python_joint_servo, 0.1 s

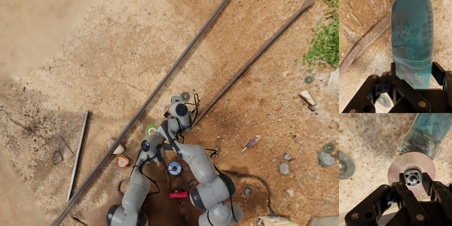R joints -1 32 1 -101 12 139 -26, 693 -287 105, 12 13 -98, -28 96 10, 33. L joints -29 49 -15 -89 -33 159 7, 571 -245 42, 8 -54 -84, 30 81 -50, 63. Camera 609 -252 1548, 5 -2 -100, -39 -92 0
right.servo_j([-0.025, 0.556, 0.020, -1.760, 0.206, 2.430, -0.451])
right.gripper.move(0.033)
left.servo_j([-0.513, 0.855, -0.256, -1.559, -0.568, 2.767, 0.116])
left.gripper.move(0.063)

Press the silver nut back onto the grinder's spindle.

right.servo_j([0.007, 0.552, -0.007, -1.762, 0.168, 2.428, -0.398])
right.gripper.move(0.062)
left.servo_j([-0.507, 0.849, -0.258, -1.560, -0.564, 2.758, 0.119])
left.gripper.move(0.088)
